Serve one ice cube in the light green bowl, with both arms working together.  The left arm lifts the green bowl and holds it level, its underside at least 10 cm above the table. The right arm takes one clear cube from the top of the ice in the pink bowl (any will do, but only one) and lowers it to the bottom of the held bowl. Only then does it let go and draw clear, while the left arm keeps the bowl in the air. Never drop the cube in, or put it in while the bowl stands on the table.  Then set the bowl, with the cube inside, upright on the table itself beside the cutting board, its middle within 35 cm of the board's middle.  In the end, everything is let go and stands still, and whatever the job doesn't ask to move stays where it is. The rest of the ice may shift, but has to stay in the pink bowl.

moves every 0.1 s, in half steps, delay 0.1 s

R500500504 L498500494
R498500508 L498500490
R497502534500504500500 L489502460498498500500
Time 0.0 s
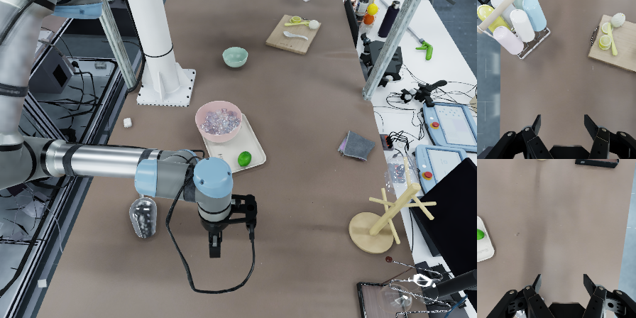C555 R487703322496600497501497400087 L534698744505600504489504401087

R495502558500508500500 L482504432496496500500
R491502600500514498500 L469508385492492500500
R487504632500518498500 L458512345490488500500
R484504664500522498500 L449514309486486500500
R481504685502524498500 L443514285486484500500
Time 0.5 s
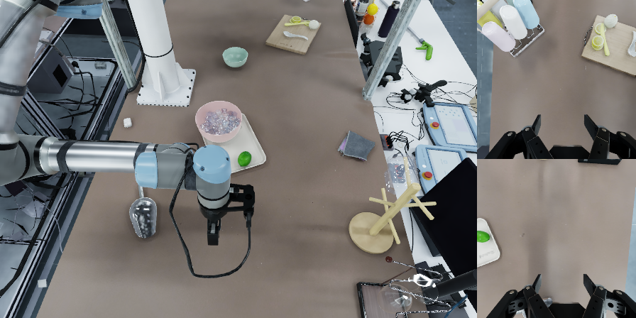C555 R486704330496600497497497400087 L531698735505600502492502400087

R479504697502524498460 L436514272484484502500
R477504703502526498460 L434514264484484502500
R477504705502526498460 L432514260484482502460
R475504707500526498490 L432516258484482502460
R475506707500528498460 L432516258484482500460
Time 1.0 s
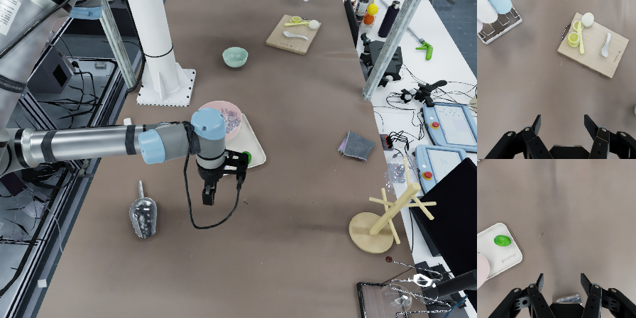C555 R483705361496600498483497401071 L522701698504600494501494400087

R475506707500528498469 L432516258484482500490
R475506709502528498484 L430520258482482500465
R475504709502528498485 L430524258482482500479
R477504709502526496488 L432542256482482500491
R477504709502526496500 L432556256482482502491
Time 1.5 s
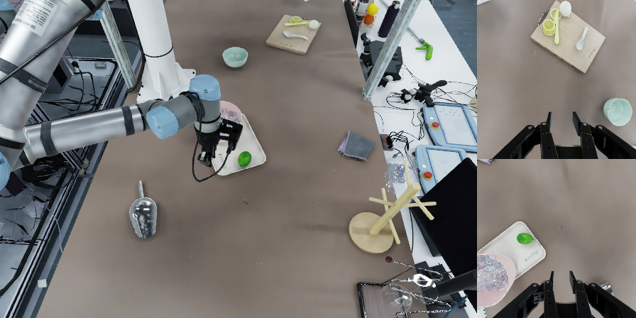C555 R480706392497600498469497405034 L512704662505599487511486402043

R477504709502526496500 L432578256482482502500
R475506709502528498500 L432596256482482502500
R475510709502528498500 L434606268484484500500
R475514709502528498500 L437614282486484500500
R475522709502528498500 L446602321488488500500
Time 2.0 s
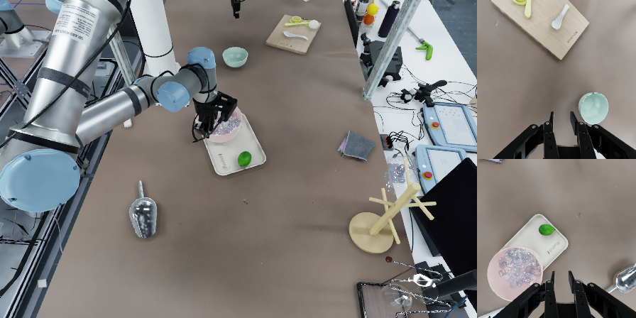C555 R477707423498600499456498410032 L503716626506598479520478404037

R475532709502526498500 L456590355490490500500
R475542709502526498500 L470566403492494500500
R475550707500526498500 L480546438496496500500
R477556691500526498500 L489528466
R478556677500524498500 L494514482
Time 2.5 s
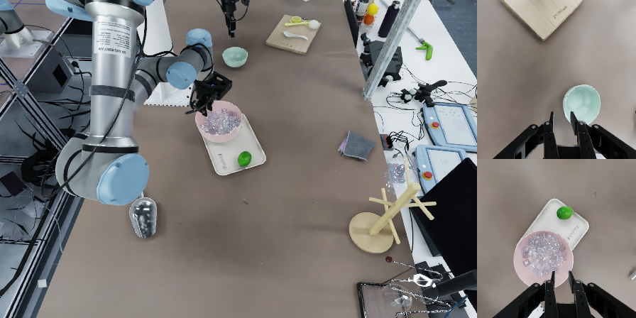C555 R473712454499600500444499417032 L497728606507596475524474407037

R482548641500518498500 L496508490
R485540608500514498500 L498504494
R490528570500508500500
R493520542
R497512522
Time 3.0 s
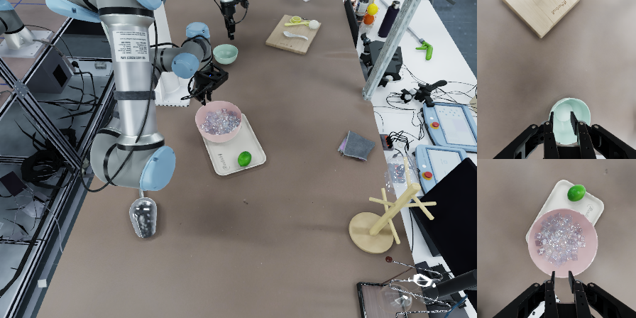C555 R471719474500600500436500423032 L496730604507596474525473407037

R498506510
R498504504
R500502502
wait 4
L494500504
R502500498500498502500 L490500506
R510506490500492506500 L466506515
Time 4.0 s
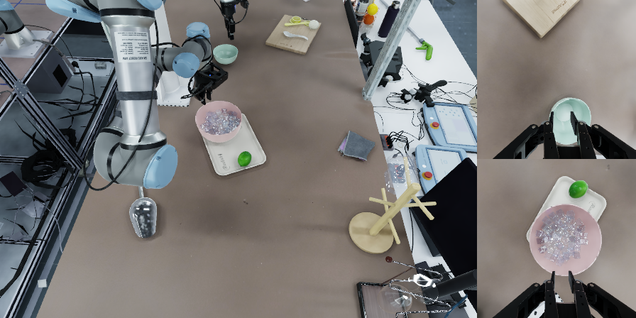C555 R471721476500600500436500423032 L496730605507596475524474407037

R516512482498484512500 L445512521
R529522467499472522500 L431520528
R537528459497462530500 L425524530
R547534449495452536500 L440534519
R553538443495448542500 L456542509
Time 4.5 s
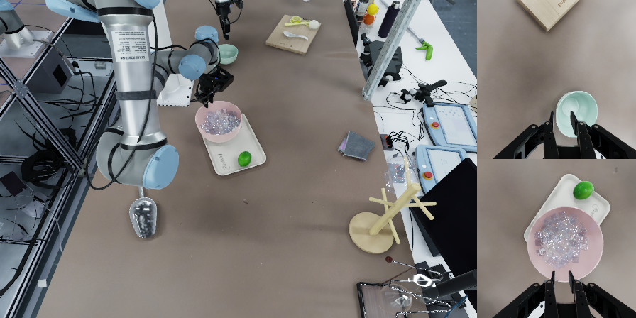C555 R473723472492600498445494417032 L489732608507596475525474407037

R553538441495446542500 L476554497
R553538441497448542500 L488566490
R545530451497456536500 L496568484
R537526459499464530500 L500566482
R527516473499474520500 L500554484498500500462
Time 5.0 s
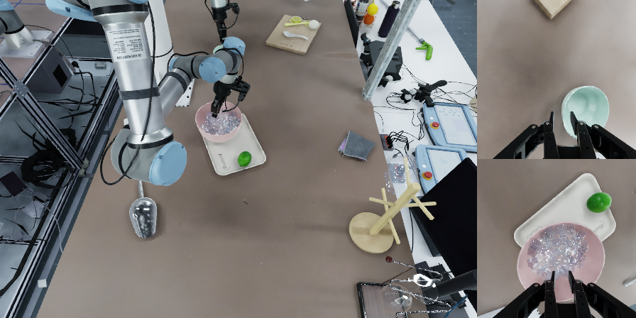C555 R481729464472596490471482406032 L485740608507596475525474407037

R518510482500484514500 L500542486498500500462
R512506490500490508500 L500528490498500500462
R506502494500496504500 L500516492
R504502498 L500510494500500500476
L498506496500500500491
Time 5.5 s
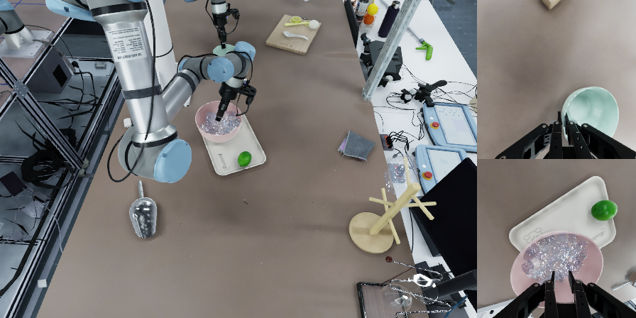C555 R483731461466593487481480404032 L485746607507596474525473407007

L498506498500500500495
L496498502500500500495
L496498502500500500495
L496498502
hold
hold
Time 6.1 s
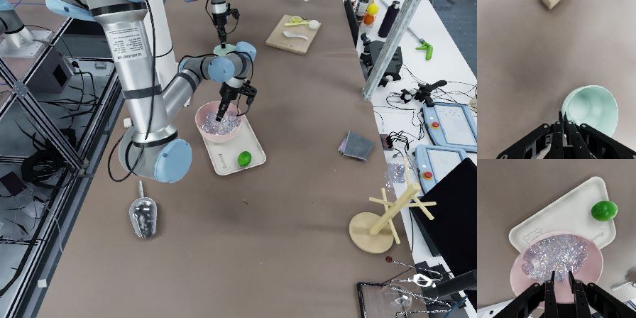C555 R484731461466593487481480404032 L485745607507596474525473407005

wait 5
L502496500
R498502500 L502492500
R496508498 L502466500
R494516496 L502442500
R490524496 L504406500
R488532494 L508378498
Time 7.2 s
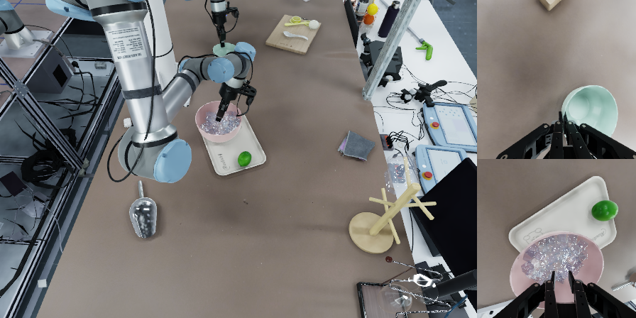C555 R483731461466593488481480404032 L484742607507596474524473407005

R488534494 L518358484
R488534494 L529346469
R492526494 L551358441
R494520496 L570370418
R496514496500500500468 L587404394
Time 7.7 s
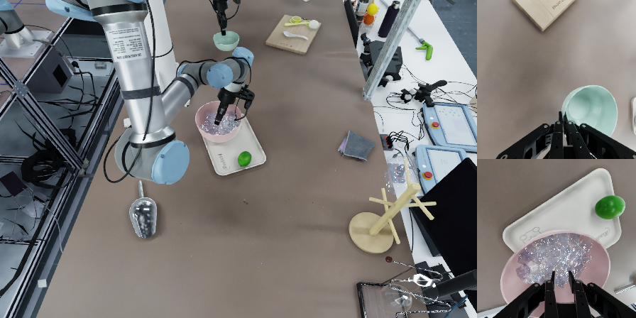C555 R482735460466593488481480404032 L487724604507596474524473407005

R498510498500500500468 L599432377
R500506498500500500468 L607458367
L613476363
R500500498500500500477 L615486361
R500498498500500500481 L617490359
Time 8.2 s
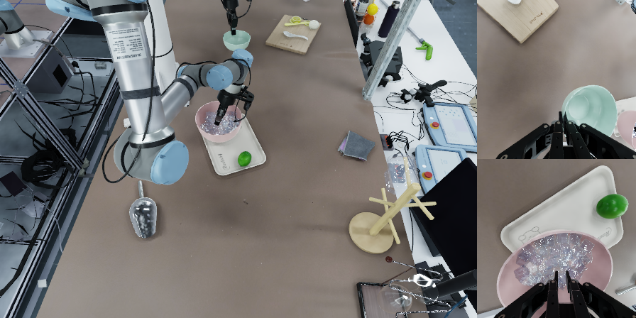C555 R481737460466593488481481404019 L501713584507596474524473407004

R502478500498500500481 L617494359
R502458500498500500481 L615494361
R506420504 L605496375
R512390508 L593496388
R527364525502510498490 L572496416
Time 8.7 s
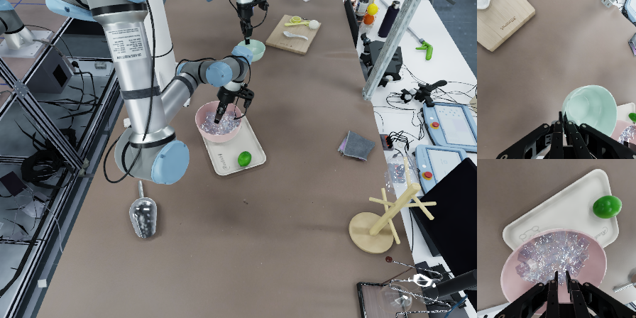C555 R481732460466593487481480404019 L518712563507596474524473407004

R539350545504518498490 L554496439
R564344584506536496490 L535496463
R587342618508552494490 L523498479
R610360653510568492490 L514498492
R625378679512580490490 L510498498
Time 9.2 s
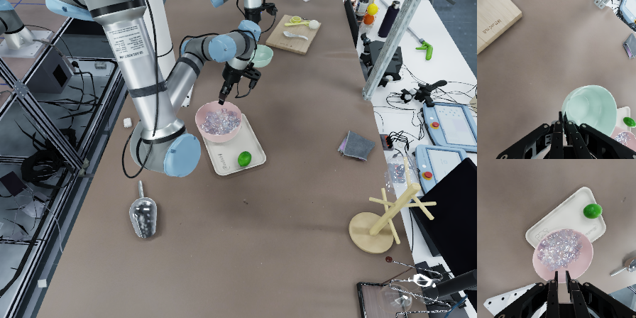C555 R487713467466594492472481406019 L524712554507596474524473407004

R635414693512586490490 L508498500
R639442703512590488490 L508498502
R641466707514592488490 L506498502
R641480709514592488490 L504498502
R639488705514590490490
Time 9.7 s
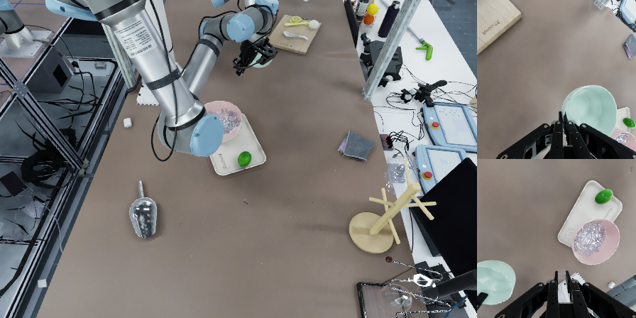C555 R508699498474596512431490429019 L525712554507596474524473407004

R635492699514588490490
R616494673512578492490
R598496650510566494490
R571496608508548496490
R548498573506532496490
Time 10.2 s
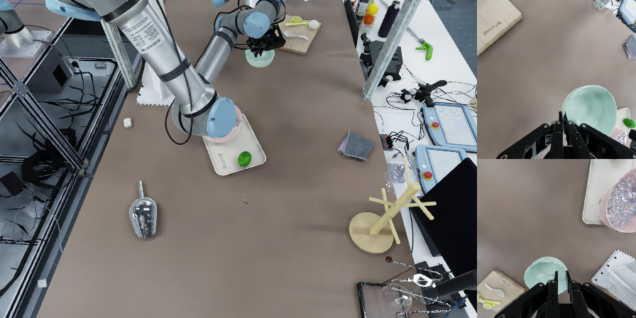C555 R527698525488596527407498464019 L526712554507596474525473407004

R527498543504518498490
R515498524502510498490
R506498514
R504498508
R502498504
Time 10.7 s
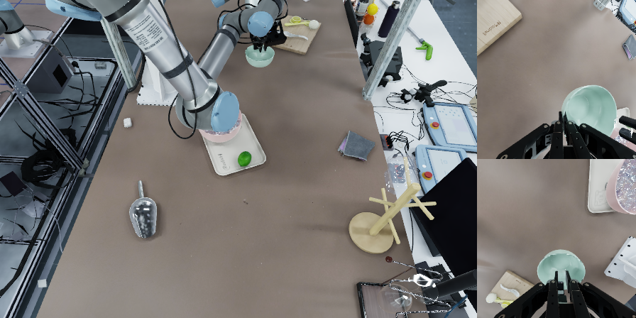C555 R532698532492595530403500474019 L526712554507596474525473407004

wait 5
R498504500
R498508502
R496526508
R494544514
R493564522
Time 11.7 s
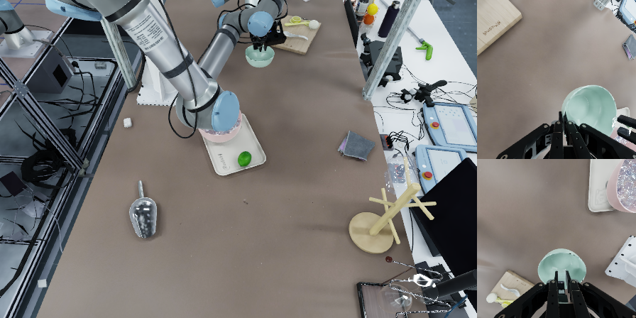C555 R532699533492595530403500474019 L526712554507596474525473407004

R489580526
R489586528
R489588528
R491574522
R492560516
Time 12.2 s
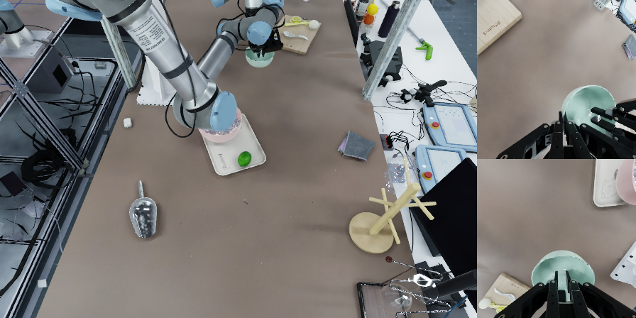C555 R530710537492595530403500474019 L526712554507596474525473407004

R494544508
R496534504
R498522500
R500516498
R500510498
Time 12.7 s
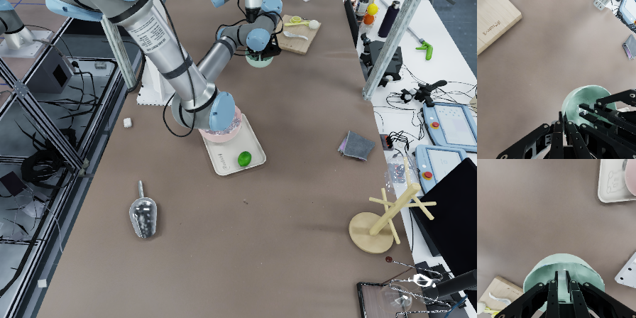C555 R530716539492595530403500474019 L526712554507596474525473407004

R500506498
R500506498500500500514
R500506498500500500511
R500504498500500500511
R500504498500500500511
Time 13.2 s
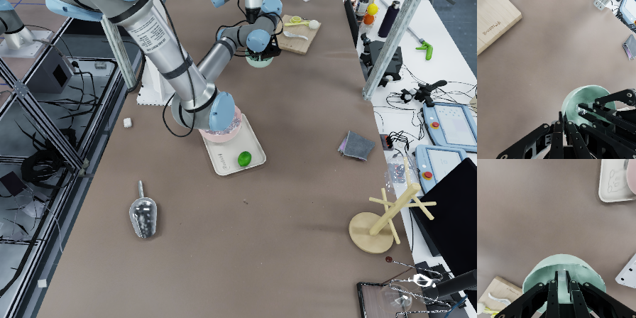C555 R530717539492595530403500474019 L526712554507596474525473407004

R500502498498500500511
hold
hold
hold
R500496502
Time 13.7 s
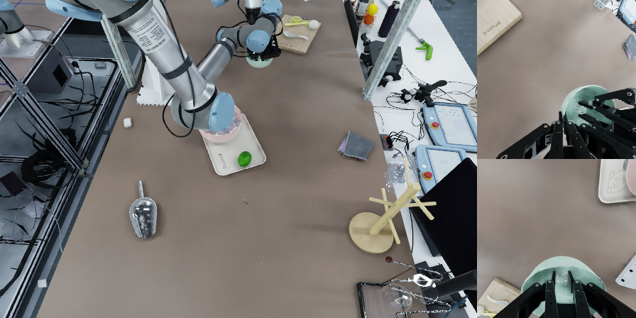C555 R530718539492595529403500474030 L526712554507596474525473407004

R500496502
hold
hold
hold
hold
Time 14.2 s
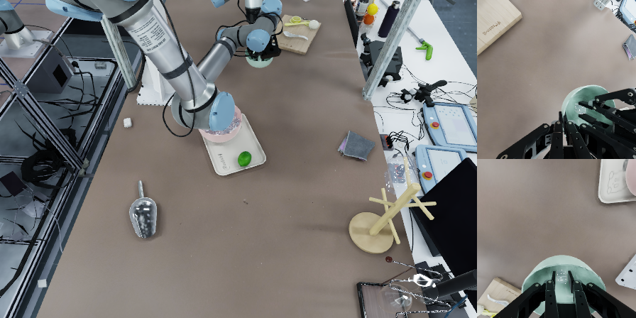C555 R529717539492595529403500474030 L526712554507596474525473407004

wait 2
R500496498
R502490496
R504462488
R507436478
R513408456
R516388440
R526396403
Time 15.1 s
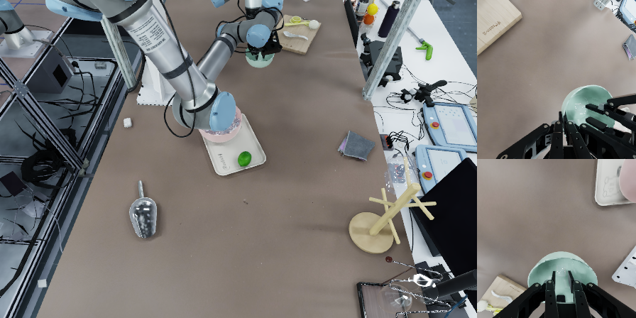C555 R530710537492595529403500474030 L526712554507596474525473407004

R533410375
R535438367500502500540
R535460367500502500540 L502500502
R527478399500502502540 L506502514
R518490428500500502540 L511502528
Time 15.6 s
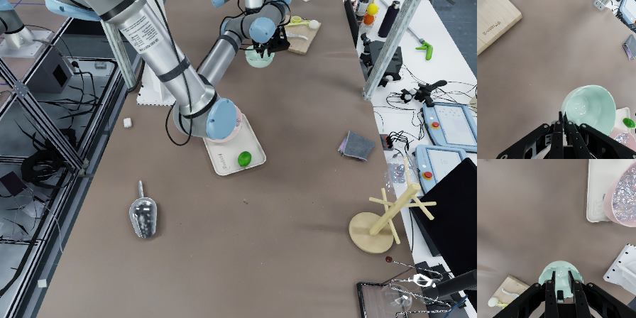C555 R534698520492595530403500474034 L526712554507596474525473407004

R511496456500500500540 L523504559
R507500476500500500533 L536504589
R504500486500500500518 L547506619
R504500492500500500518 L556508641
R502500494500500500514 L562510657
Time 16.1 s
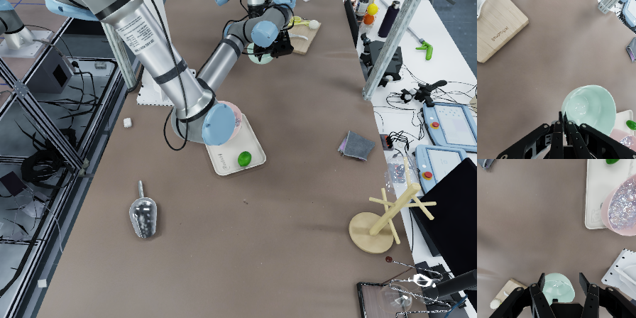C555 R536697514492595530403500474079 L529713564507596474524473407004

R502500496500500500505 L564510664
L566516668
L566522670
L564546662
L560568655
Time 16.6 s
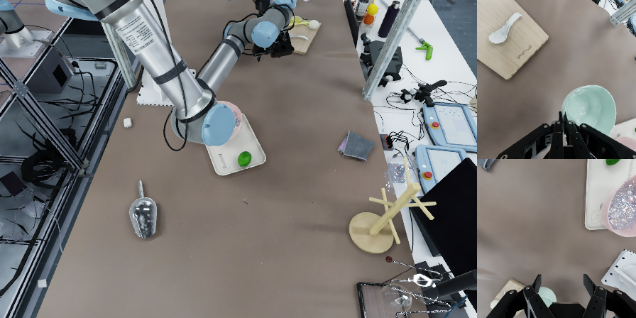C555 R536697513492595530403500474088 L538715587507596474524473407005

L549592627
L539610603
L526620571
L517626546
L509618528
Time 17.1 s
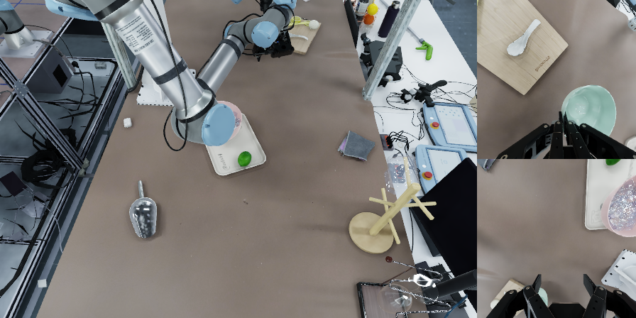C555 R536697513492595530403500474088 L545726604507596474524473407005

L502610514
L500584506
L498564502
L498544500
L498532500
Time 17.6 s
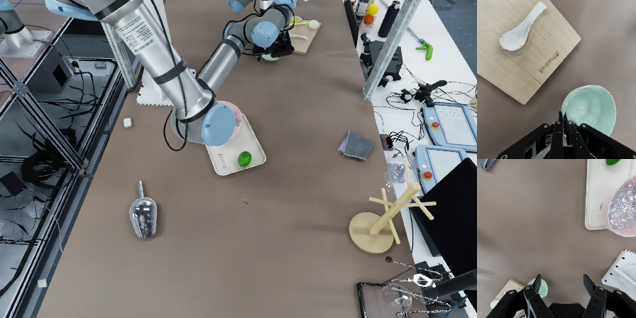C555 R536697513492595530403500474088 L547742607507596474525473407004

L498522500
L498514500
L498510500502500502527
L498508500502500502527
L498504500502500502527
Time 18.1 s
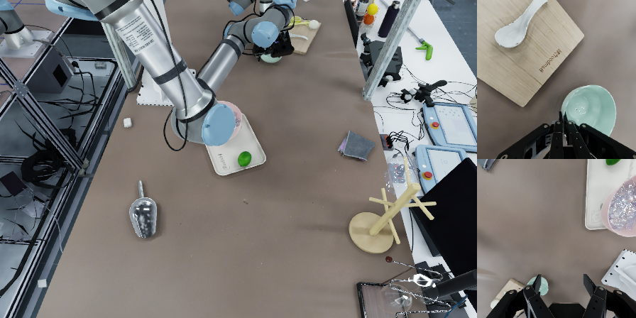C555 R536697513492595530403500474088 L547745607507596474525473407005

L498504502500500500527
L498500500500500500515
hold
hold
hold
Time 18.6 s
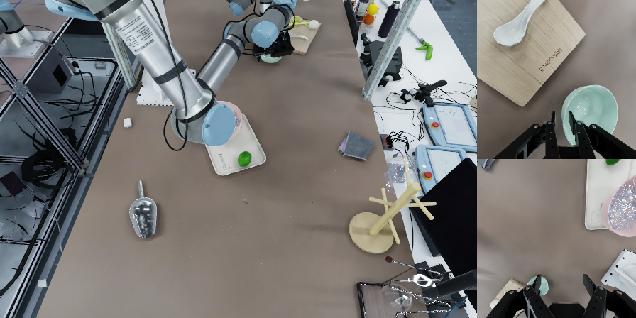C555 R536697513492595530403500474088 L546746607507596474525473407031

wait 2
L500492502
L500488502
L498460510
L496436518
L497402528500500500540
L497376536500500500540
L495374536500500500540
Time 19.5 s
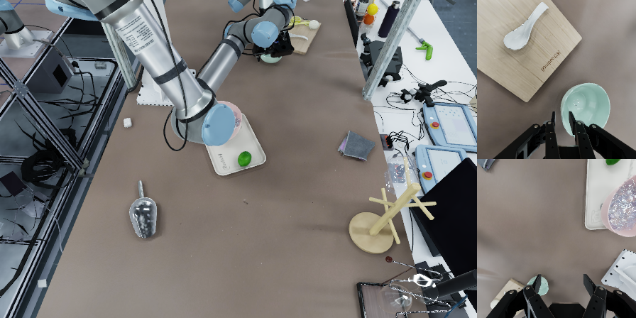C555 R536697513492595530403500474088 L545741608507596474524473407031

L495380536500500500540
L497410528500498500540
L499438520500498500527
L500462514500498500515
L502480508500500500515
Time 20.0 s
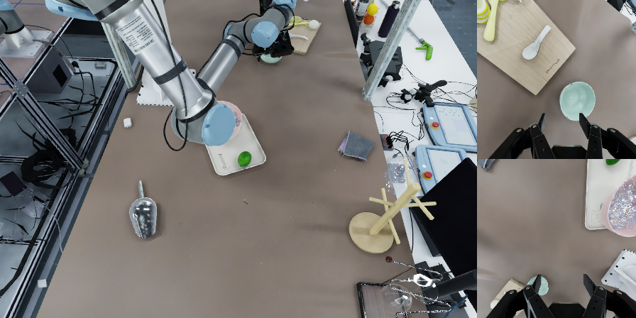C555 R536697513492595530403500474088 L544724613507596474525473407071

L504488506
L504494504
L504496504
L504498502
hold
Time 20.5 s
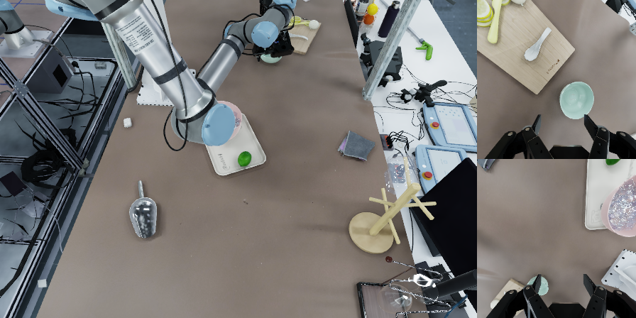C555 R536697513492595530403500474088 L544722614507596474524473407087

hold
hold
hold
hold
hold
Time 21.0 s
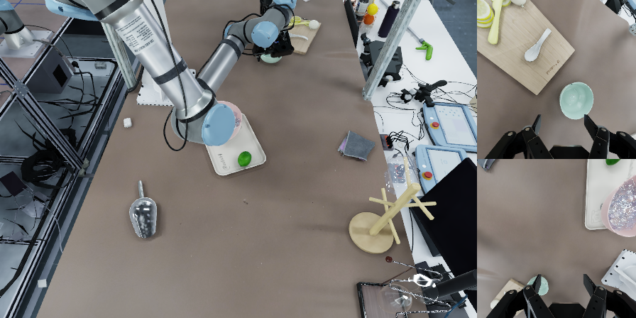C555 R536697513492595530403500474088 L545721614507596474524473407087

hold
hold
hold
hold
hold
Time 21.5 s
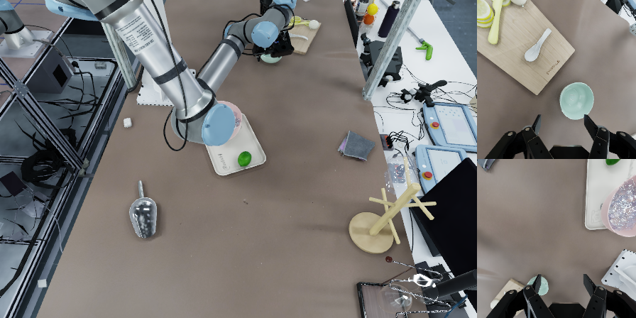C555 R536697513492595530403500474088 L545722614507596474525473407087

hold
hold
hold
hold
hold
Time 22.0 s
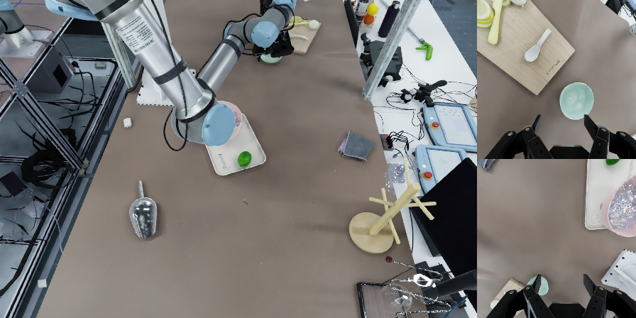C555 R536697513492595530403500474088 L545722614507596474525473407087

done
